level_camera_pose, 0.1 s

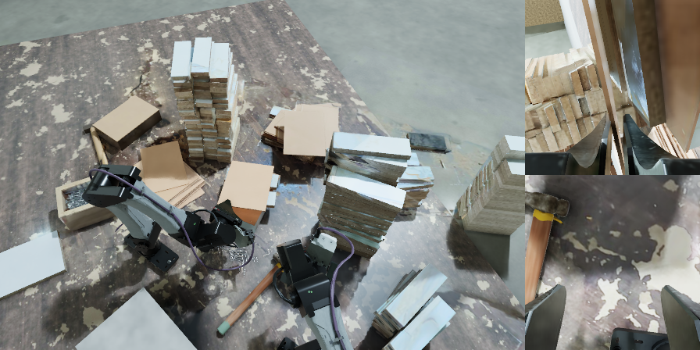R 131 902 314, 30 77 56, 89 -1 -46, 70. L -105 988 596, 48 34 81, -22 94 -26, 8. Camera 1103, 1 81 59, 100 -1 0
R533726328530577556589499454070 L474747399548534581478594474008

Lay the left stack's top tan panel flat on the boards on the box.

R533725328530577556589499454070 L475752399550533580481595473019
